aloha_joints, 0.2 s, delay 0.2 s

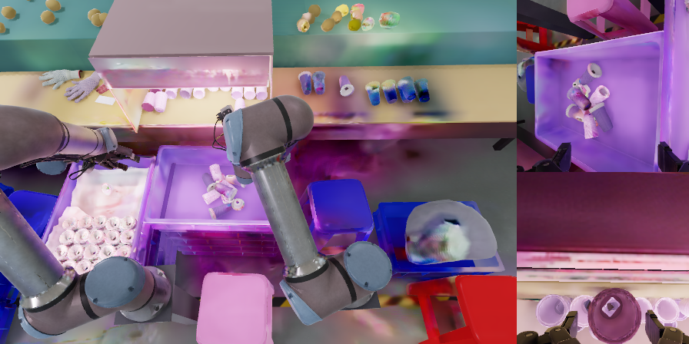R joints 111 -31 102 -231 -111 8, 699 2 35, 95 -3 -31, 3 100 0, 73. L joints 108 -60 115 -132 -128 25, 478 427 0, 4 -63 -77, 5 77 -63, 88. Camera -150 -45 937, 51 -1 -86, -6 -100 -2
[1.880, -1.052, 2.003, -2.311, -2.228, 0.431, 1.00, 1.931, -0.538, 1.772, -4.028, -1.938, 0.141, 0.83]

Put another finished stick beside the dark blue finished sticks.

[1.880, -1.052, 2.003, -2.312, -2.228, 0.431, 1.00, 2.036, -0.657, 2.034, -4.008, -2.007, 0.116, 0.83]
